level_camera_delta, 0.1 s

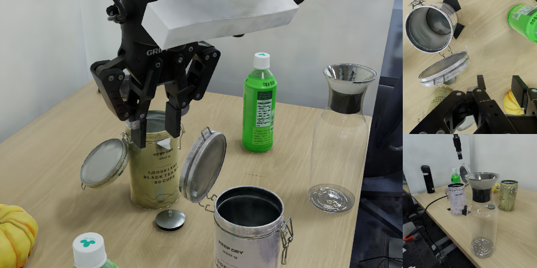R -49 260 481, -8 99 9, -82 -2 -58, 38. Camera 542, 0 48 88, 100 0 0

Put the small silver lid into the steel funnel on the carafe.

R469511536503519492491
